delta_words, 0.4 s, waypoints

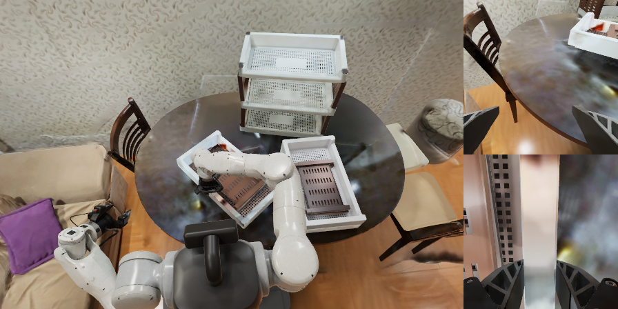R -128 1135 574, -1 100 -3, -72 -3 -70, 22. L -488 1058 453, 25 59 77, 96 -3 -30, 80. Camera 1256, -2 82 57, 100 2 0

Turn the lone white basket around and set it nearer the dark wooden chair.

R right 18 down 24 near 21 tipaway 1 ccw 29 close 22
